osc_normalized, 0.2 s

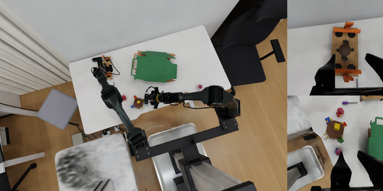R 229 137 156, 26 29 -92, 93 -34 16, 46. L 578 412 76, 49 -6 -87, -11 -99 1, 86. Camera 42 257 1255, 20 -6 -98, -29 -96 0

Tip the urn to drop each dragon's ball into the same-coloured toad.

[-0.001, 0.137, 0.025, 0.034, 0.060, -0.099, 0.08, 0.003, -0.002, 0.001, 0.000, 0.000, 0.000, -0.72]
